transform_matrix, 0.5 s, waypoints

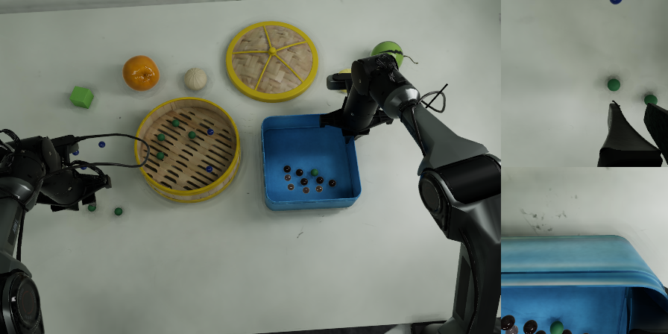R 423 -196 26, -8 0 -100, -2 -100 1, 3. L 302 350 70, -2 1 -100, 18 -98 -1, 27. Camera 56 34 855, 35 -1 -94, -7 -100 -1
right matrix: 0.996 -0.017 -0.082 0.423 -0.018 -1.000 -0.004 -0.196 -0.082 0.006 -0.997 0.026; gripper: 0.003
left matrix: 0.984 0.175 -0.015 0.302 0.176 -0.984 0.011 0.350 -0.013 -0.014 -1.000 0.070; gripper: 0.027

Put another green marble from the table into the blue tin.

right matrix: 0.996 -0.016 -0.082 0.423 -0.017 -1.000 -0.006 -0.196 -0.082 0.007 -0.997 0.026; gripper: 0.000
left matrix: 0.983 0.183 -0.012 0.308 0.183 -0.983 -0.004 0.355 -0.012 0.002 -1.000 0.013; gripper: 0.028
